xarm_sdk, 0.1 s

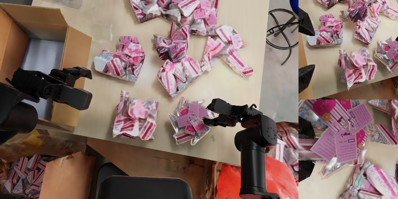R 392 -234 72, 12 48 -87, 97 -23 1, 33. L 390 217 390, 24 -30 -92, -90 29 -33, 60. Camera 166 -7 1273, 22 2 -98, 8 -100 0
right.set_servo_cartesian([392.3, -233.8, 71.8, 179.1, -29.8, 77.4])
right.set_gripper_position(295)
left.set_servo_cartesian([389.7, 216.9, 389.9, -160.5, -11.7, -111.8])
left.set_gripper_position(541)

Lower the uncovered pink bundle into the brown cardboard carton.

right.set_servo_cartesian([397.1, -227.4, 129.0, 177.8, -29.6, 78.8])
right.set_gripper_position(0)
left.set_servo_cartesian([389.7, 217.1, 389.9, -160.6, -11.7, -111.7])
left.set_gripper_position(536)
